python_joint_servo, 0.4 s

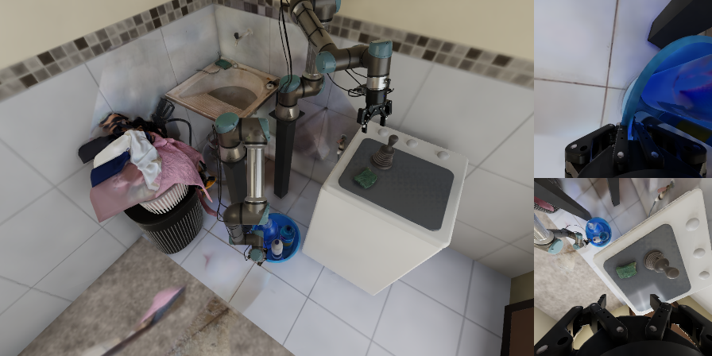R joints 242 -91 102 -121 -87 -6, -562 -93 309, -33 12 -94, -37 -93 2, 88. L joints 223 45 49 -167 -81 -66, -323 319 -803, 9 -33 -94, 29 -90 34, 9. Camera -784 774 1001, 42 -44 -79, -72 -69 0
right.servo_j([4.217, -1.596, 1.782, -2.111, -1.516, -0.100])
right.gripper.move(0.088)
left.servo_j([3.891, 0.791, 0.855, -2.912, -1.419, -1.152])
left.gripper.move(0.009)

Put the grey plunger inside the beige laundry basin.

right.servo_j([4.458, -1.603, 1.923, -2.322, -1.530, -0.089])
left.gripper.move(0.000)
